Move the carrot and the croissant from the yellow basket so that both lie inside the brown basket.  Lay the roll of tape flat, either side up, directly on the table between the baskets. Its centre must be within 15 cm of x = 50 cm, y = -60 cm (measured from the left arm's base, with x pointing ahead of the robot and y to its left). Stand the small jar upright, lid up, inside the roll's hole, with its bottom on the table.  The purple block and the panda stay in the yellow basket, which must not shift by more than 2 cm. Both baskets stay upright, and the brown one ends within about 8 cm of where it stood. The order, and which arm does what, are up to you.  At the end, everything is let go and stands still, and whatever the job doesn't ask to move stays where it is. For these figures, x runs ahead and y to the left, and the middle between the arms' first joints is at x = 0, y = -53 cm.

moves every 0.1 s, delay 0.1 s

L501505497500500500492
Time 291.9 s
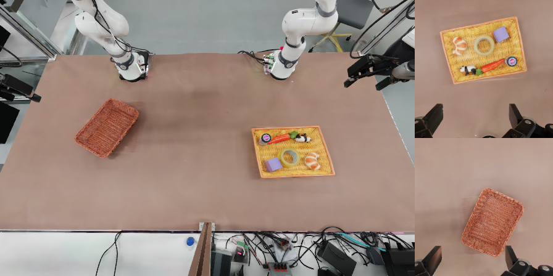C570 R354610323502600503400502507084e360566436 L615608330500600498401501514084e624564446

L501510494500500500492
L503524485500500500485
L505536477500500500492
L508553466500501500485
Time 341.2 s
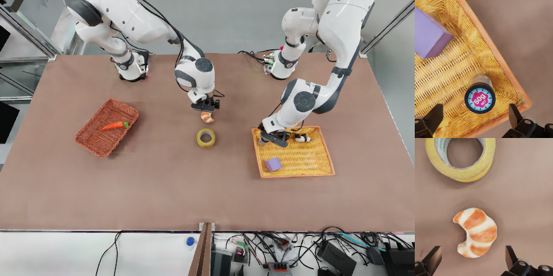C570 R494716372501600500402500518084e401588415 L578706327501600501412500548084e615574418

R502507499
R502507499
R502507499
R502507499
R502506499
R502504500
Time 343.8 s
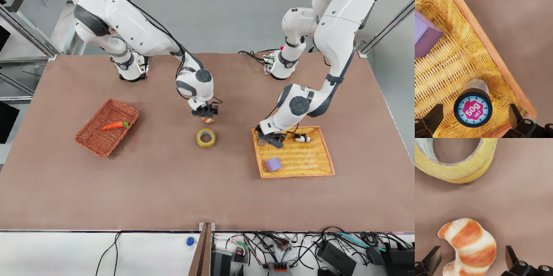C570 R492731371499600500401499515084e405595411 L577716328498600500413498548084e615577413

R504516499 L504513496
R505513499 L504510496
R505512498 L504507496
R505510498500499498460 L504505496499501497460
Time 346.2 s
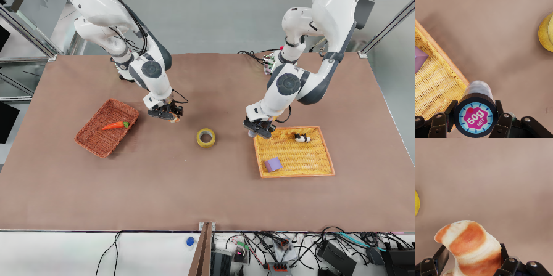C570 R442703356498600501402498519068e378570429 L554691331498600499417499556050e612572423

R400495487499504498490 L435500496501504497490
R402495487499504497490 L435501494501504496490
R403495486499504497490 L436502493500505495490
R403496486499504497490 L436503493499505495490
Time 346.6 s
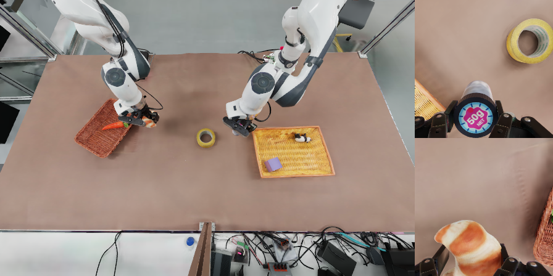C570 R411703349498600501403497524068e371567434 L533690333496600501421496561050e605577418

R404497485498504497490 L435504492499504495490
R406498485498503497490 L437507492499504495490
R407498484498503497490 L438510492499504494490
R409501483499503497490 L444514491499503494490
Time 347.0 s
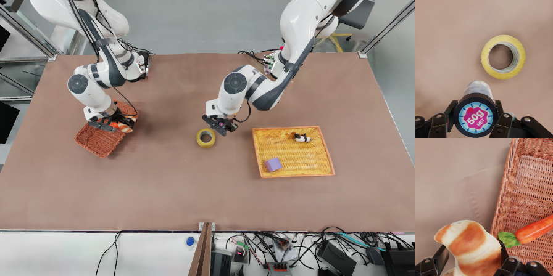C570 R380703342497600501404497528068e365566435 L513691335496600502425496566050e597584412

R410504482499503497490 L449517490498503495490
R418511479499502497490 L459520489498502495490
R425519477499502497490 L468522489498501495490
R443529479499501497490 L479522489498499495490
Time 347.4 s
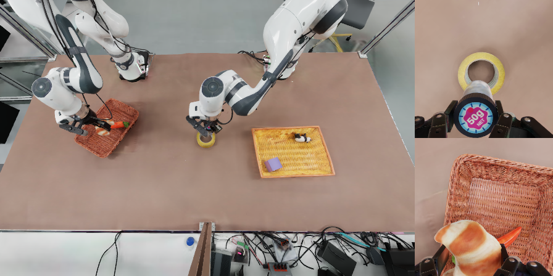C570 R350703338497600501405497532068e360567433 L497697336496600502429495570050e588593406

R457536480499501497490 L487521490497498494490
R476535485500500497490 L494516490497498494490
R489531488500500497490 L498511491496498494490
R497520491499499497490 L501505491496498494490
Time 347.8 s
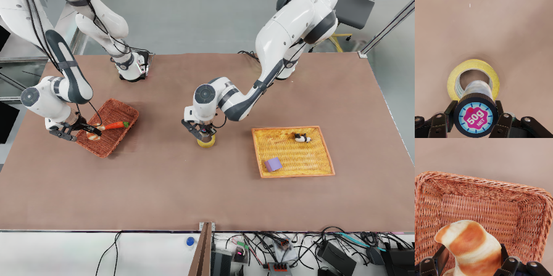C570 R336711334497600501406497534068e356570424 L492703335496600504430494571050e584600404

R500510493498499497490 L502501491496498495490
R500504495498499497490 L502499491496498495490
R500501496498499497490 L502499491496498495490
R500500496498500497490 L502500492496498495490
